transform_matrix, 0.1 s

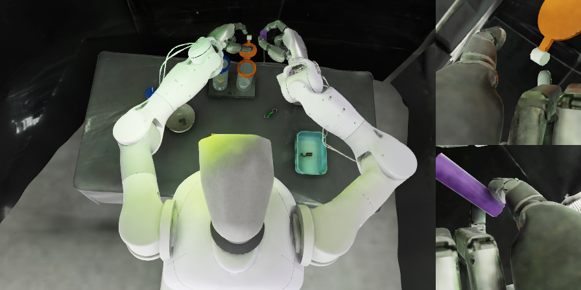R 606 -77 389, 51 76 -40, -85 53 -8, 16, tips -44 -82 196, -43 -106 196, -25 -78 96, -5 -81 91, 14 -87 81. L 665 -35 261, 18 -72 -67, 95 30 -7, 58, tips -53 62 199, -53 131 199, -26 76 99, -5 79 94, 13 84 83. Camera -35 50 1285, 29 0 -96, 4 -100 1
right matrix: -0.150 -0.846 0.511 0.606 -0.381 0.526 0.760 -0.077 -0.913 -0.081 -0.401 0.389; gripper: 0.016; thumb: -0.044 -0.082 0.196; index: -0.043 -0.106 0.196; middle: -0.025 -0.078 0.096; ring: -0.005 -0.081 0.091; little: 0.014 -0.087 0.081
left matrix: -0.251 0.951 0.182 0.665 0.628 0.303 -0.717 -0.035 -0.737 -0.066 -0.673 0.261; gripper: 0.058; thumb: -0.053 0.062 0.199; index: -0.053 0.131 0.199; middle: -0.026 0.076 0.099; ring: -0.005 0.079 0.094; little: 0.013 0.084 0.083

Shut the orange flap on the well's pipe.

right matrix: -0.150 -0.847 0.511 0.606 -0.380 0.526 0.761 -0.077 -0.913 -0.080 -0.401 0.389; gripper: 0.000
left matrix: -0.253 0.950 0.183 0.668 0.626 0.305 -0.717 -0.050 -0.737 -0.067 -0.672 0.247; gripper: 0.060; thumb: -0.053 0.063 0.199
